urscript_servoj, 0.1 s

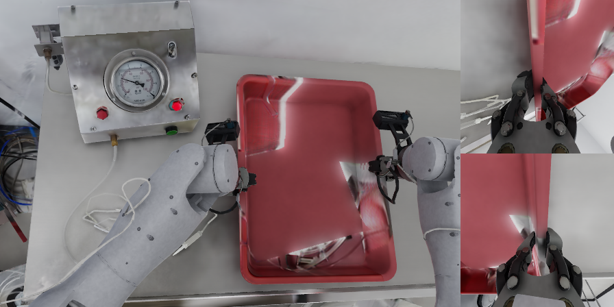R joints -38 -41 59 -63 -37 2 82, 499 -486 55, 18 -3 -98, -5 -100 2, 13. L joints 34 -106 -49 -49 38 36 -67, 468 -158 56, 9 -44 -89, -3 -90 44, 3. Camera 304 14 862, 27 -17 -95, -4 -99 17
servoj([-0.6549, -0.7223, 1.0259, -1.0914, -0.6523, 0.0263, 1.4312]) # right
rq_move(227) # right
servoj([0.5901, -1.8572, -0.8514, -0.8592, 0.6704, 0.6218, -1.1706]) # left
rq_move(249) # left

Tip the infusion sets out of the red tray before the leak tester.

servoj([-0.6539, -0.7208, 1.0151, -1.0834, -0.6569, 0.0143, 1.4350]) # right
rq_move(255) # right
servoj([0.5880, -1.8548, -0.8483, -0.8523, 0.6710, 0.6206, -1.1778]) # left
rq_move(255) # left
